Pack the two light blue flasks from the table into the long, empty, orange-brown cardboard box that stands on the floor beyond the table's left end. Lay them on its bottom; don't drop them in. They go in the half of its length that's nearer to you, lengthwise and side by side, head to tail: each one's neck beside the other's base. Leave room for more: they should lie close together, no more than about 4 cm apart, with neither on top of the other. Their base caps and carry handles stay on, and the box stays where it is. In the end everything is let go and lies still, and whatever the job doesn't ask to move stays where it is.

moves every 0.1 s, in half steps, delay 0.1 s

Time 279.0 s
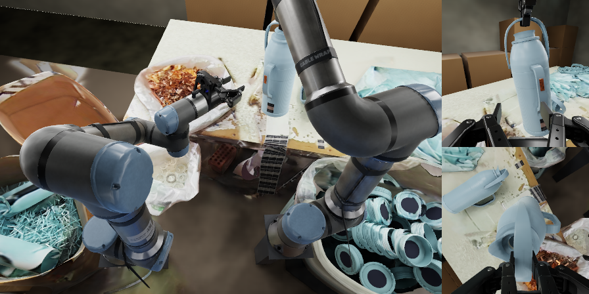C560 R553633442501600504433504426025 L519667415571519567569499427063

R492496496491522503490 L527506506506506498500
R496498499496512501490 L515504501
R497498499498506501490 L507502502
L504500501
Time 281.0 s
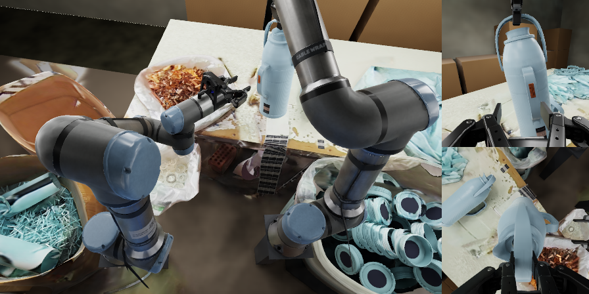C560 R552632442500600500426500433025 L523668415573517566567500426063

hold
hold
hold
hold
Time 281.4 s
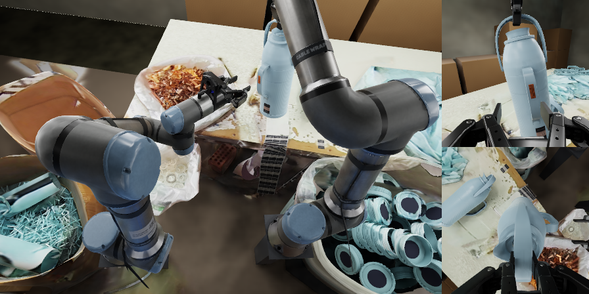C560 R552632442500600500426500433025 L523667415573517566567500426063

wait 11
L509500501497498497500
L520500504494498494500
L543498509485496488500
L566498514477494482500
L582500524475492481500
L590502529472492480500
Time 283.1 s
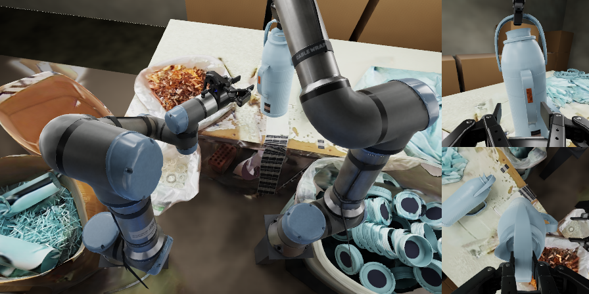C560 R552632442500600500426500433025 L528667416573518566568492427063

L583506536479494486500
L574508539484496490500
L557510534492498494500
L544510530
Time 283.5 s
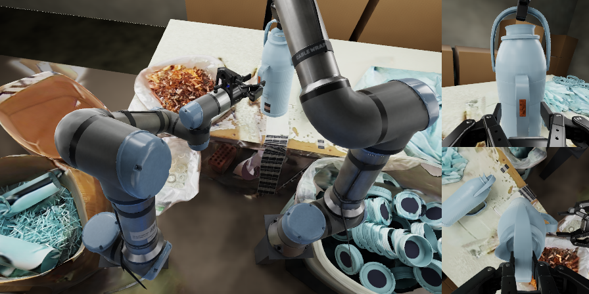C560 R552632442500600500426500433025 L538668421572519566569482430063

L528508520
L517504513
L511504507
L506502504
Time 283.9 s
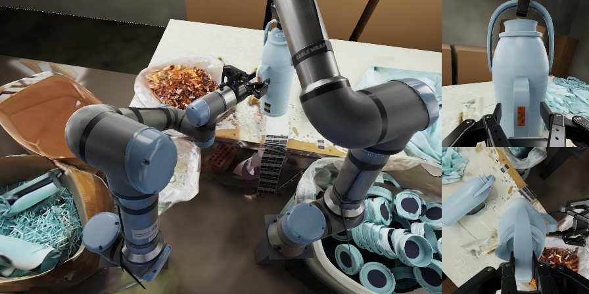C560 R552632442500600500426500433025 L541668423572519566569481430063

L503502503
hold
hold
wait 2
L500500500500500500460
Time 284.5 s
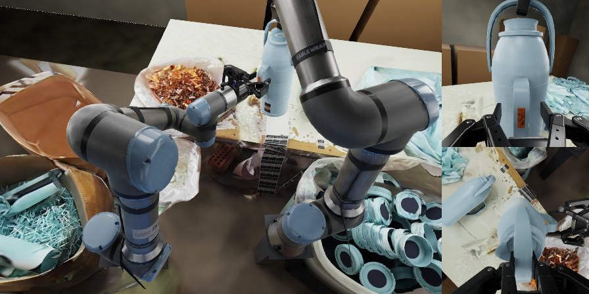C560 R552632442500600500426500433025 L541669423572519566569481430063

L500500500500500500460
L499500498500500500460
hold
L500500500500500500460
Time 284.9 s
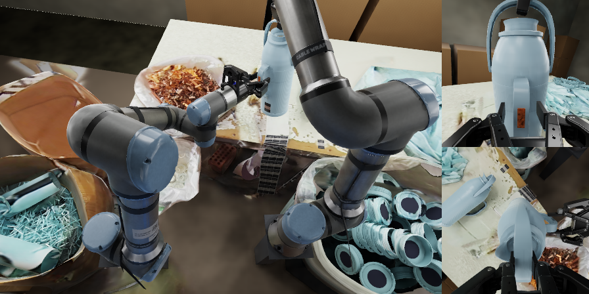C560 R552632442500600500426500433025 L541669423572519566569481430038

L500500500500500500462
L500500500500500500475
L499500498500500500476
L499500498500500500476
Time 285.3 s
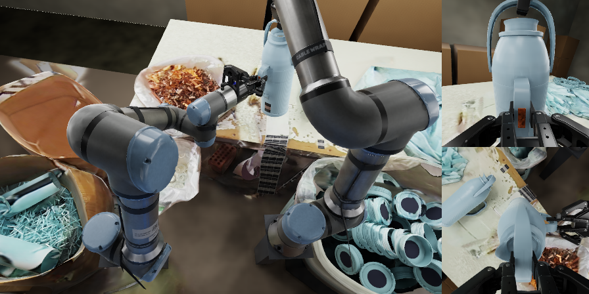C560 R552632442500600500426500433025 L541669423572519566569481430023

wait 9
R501502502499500503490 L498498501498500501490
R498506507494500508490 L487498500494502508490
R496510512490502514490 L475496502490502514490
R489524523482504527490 L454496502482504527490
R482534529474506536490 L435494502475506538490
R474550536464508550490 L410490502464508550490
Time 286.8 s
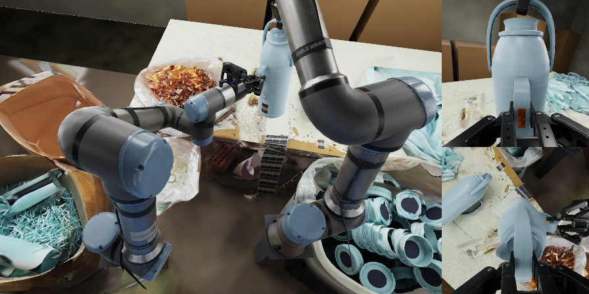C560 R551634444492600495425491434025 L538668423571528564570482431023

R464564539457510561490 L393488502457510561490
R454578538451512569490 L378484500452512566490
R447588537449512574490 L369480499450512571490
R434596530445514577490 L364478496449514574490
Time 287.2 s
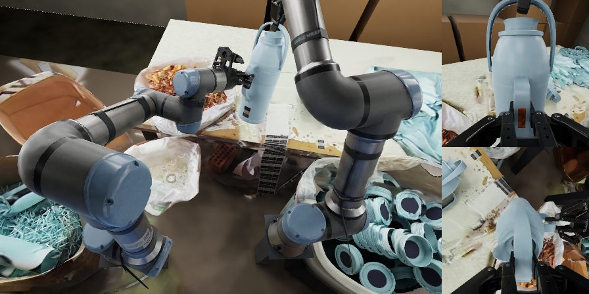C560 R546643449464590476430457443025 L523668424561560552571488431023

R427604526445514577490 L360474496447514576490
R417608517445514577490 L360472496447514576490
R409610511447514574490 L361472493447514574490
R411602504451512569490 L374474493453512568490
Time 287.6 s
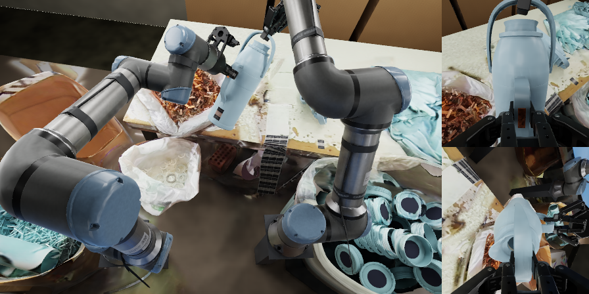C560 R538654451440570462444429457025 L509666424543583536570494429023

R414592501457512561490 L387476495459510560490
R430574500465510547490 L413482497467508547490
R444560497474508536490 L432486499474506536490
R464540499482506523490 L456490500482504523490
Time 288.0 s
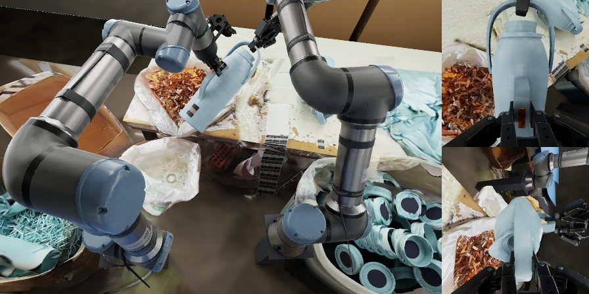C560 R528664451424547455462412472025 L497663423522596519568499427023

R478526499490502514490 L473494502490502514490
R489516497494502506490 L484496503496502508490
R493510498 L491498503
R497508499 L495498504
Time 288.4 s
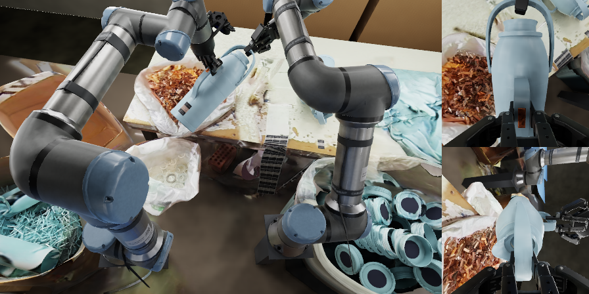C560 R525666451421541455467409476025 L493663423517597515567499426023

R497506499 L497498503
R500504500 L497498505
L499498504
hold
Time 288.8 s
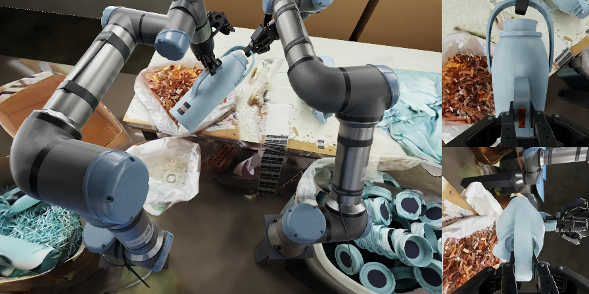C560 R525667451420540455467409477025 L493663423517597515567500426023

hold
hold
hold
hold
